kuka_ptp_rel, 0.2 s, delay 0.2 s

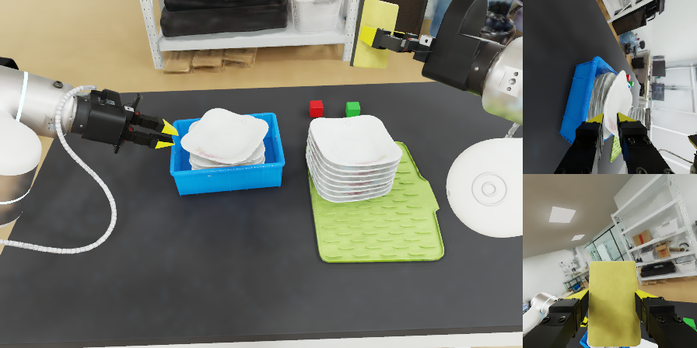R joints 24 -36 -3 120 -11 125 -8, 708 -159 347, 76 64 -10, 56 -72 -41, 56. L joints 37 -45 -31 92 12 54 -5, 760 218 118, 25 -81 -53, 18 -50 85, 17. Camera 91 32 686, 70 0 -71, -3 -100 -3

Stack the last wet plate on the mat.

R: GRIP(15.3)
L: PTP_REL {A1 -0.07, A2 -0.21, A3 0.08, A4 -0.19, A5 0.01, A6 0.01, A7 0.02}
L: GRIP(16.3)
